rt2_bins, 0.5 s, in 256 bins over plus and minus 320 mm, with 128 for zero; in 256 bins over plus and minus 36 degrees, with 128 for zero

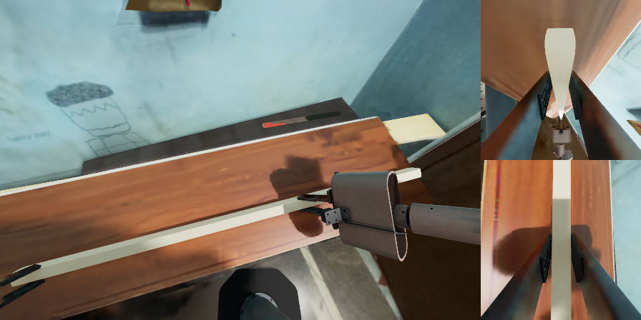R 354 -39 65, 35 56 -75, 82 20 54, 22. L 209 534 69, 57 -43 -70, 82 20 54, 22. Camera 214 134 524, 50 -3 -87, -2 -100 2

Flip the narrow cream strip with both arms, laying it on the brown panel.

0 127 128 124 145 58 126 255 127 127 124 145 59 126 255
